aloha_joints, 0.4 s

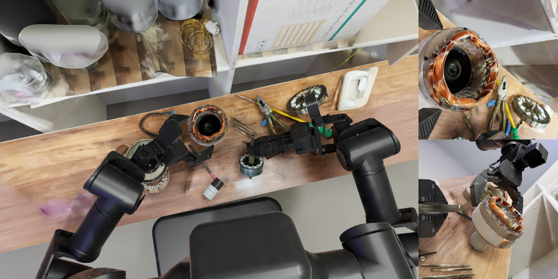R joints 13 -30 -9 -124 -28 67 73, 297 -121 85, 0 93 -36, 68 -26 -69, 11. L joints -4 37 -25 -135 19 60 -26, 378 14 66, 39 -66 -64, -86 -50 0, 108. Camera 157 30 1028, 20 -3 -98, -16 -99 0
[-0.077, 0.638, -0.443, -2.356, 0.324, 1.052, -0.445, 1.00, 0.222, -0.532, -0.164, -2.161, -0.488, 1.173, 1.275, 0.10]

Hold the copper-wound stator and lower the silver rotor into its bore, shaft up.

[-0.077, 0.638, -0.443, -2.355, 0.324, 1.051, -0.445, 0.93, 0.233, -0.528, -0.195, -2.213, -0.497, 1.191, 1.269, 0.00]
